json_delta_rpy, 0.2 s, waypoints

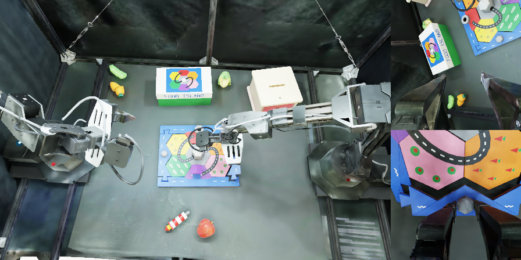R 39 -103 44, 1 -9 -100, 100 7 0, 22. L 0 199 280, 47 -48 -74, -73 26 -63, 47. Camera -271 19 890, 41 1 -91, 5 -100 1

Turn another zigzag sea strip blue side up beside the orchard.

{"right": {"position": {"x": 0.2, "y": 0.1, "z": -2.3}, "rotation": {"roll": -0.1, "pitch": 0.4, "yaw": -0.6}, "grip": 0.00}, "left": {"position": {"x": 0.5, "y": -0.2, "z": -0.1}, "rotation": {"roll": 0.2, "pitch": -0.1, "yaw": 0.0}, "grip": 0.80}}
